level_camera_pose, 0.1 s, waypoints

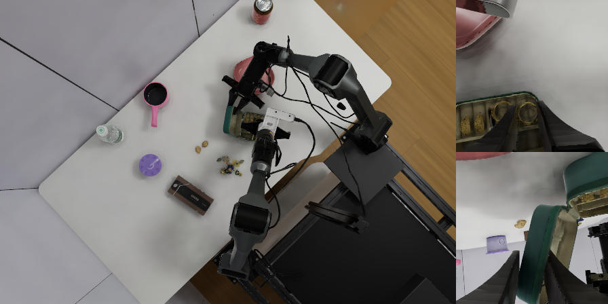R 24 1361 231, -45 54 -71, 77 -17 -62, 23. L 138 1392 190, 12 87 48, 97 0 -24, 19. Camera 1436, 0 100 6, 100 0 0
R506840308455554429577483438023 L534848298512587548597500476019

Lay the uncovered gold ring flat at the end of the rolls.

R506840308454554430577484438021 L534848298511587548597500476032
